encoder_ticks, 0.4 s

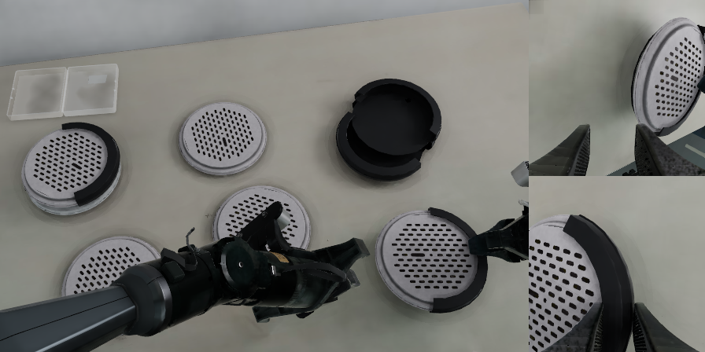R joints -47 97 -38 39 55 -77, 224 -374 64, 29 48 -83, 8 -87 -48, 22. L joints -55 114 -68 -64 18 -16, 191 -154 94, 9 -66 -75, 17 -73 66, 32. Camera 7 -28 709, 50 -8 -86, -16 -99 0
1511,3150,1611,2494,2674,1176,22,1426,3343,1277,1315,2254,1871,32

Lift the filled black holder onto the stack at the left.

1659,3094,1660,2582,2613,1277,0,1377,3258,1400,1337,2108,1737,32
